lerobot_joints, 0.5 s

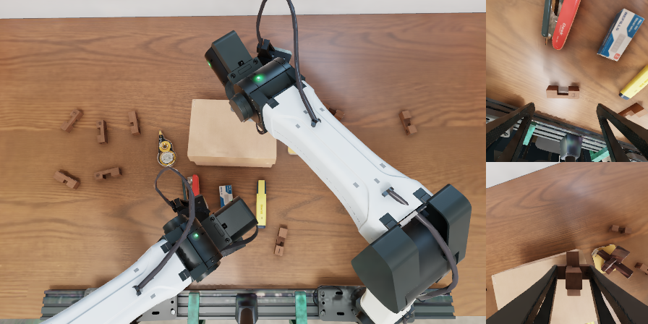R joints 36 119 103 -56 23 49, 420 -40 153, 45 -16 -88, -31 -95 1, 44. L joints -56 83 45 -52 2 -78, 125 80 63, -1 0 -100, 42 -91 -1, 90. Camera 145 4 705, 25 1 -97, 0 -100 -1
{"right_j1.pos": 35.6, "right_j2.pos": 118.8, "right_j3.pos": 102.6, "right_j4.pos": -56.4, "right_j5.pos": 22.6, "right_j6.pos": 48.8, "right_grip.pos": 48, "left_j1.pos": -55.8, "left_j2.pos": 82.8, "left_j3.pos": 44.7, "left_j4.pos": -52.4, "left_j5.pos": 1.5, "left_j6.pos": -78.0, "left_grip.pos": 99}

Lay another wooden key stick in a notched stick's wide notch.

{"right_j1.pos": 35.6, "right_j2.pos": 108.7, "right_j3.pos": 102.5, "right_j4.pos": -59.7, "right_j5.pos": 23.5, "right_j6.pos": 51.4, "right_grip.pos": 49, "left_j1.pos": -55.8, "left_j2.pos": 82.8, "left_j3.pos": 44.7, "left_j4.pos": -52.4, "left_j5.pos": 1.5, "left_j6.pos": -78.0, "left_grip.pos": 100}
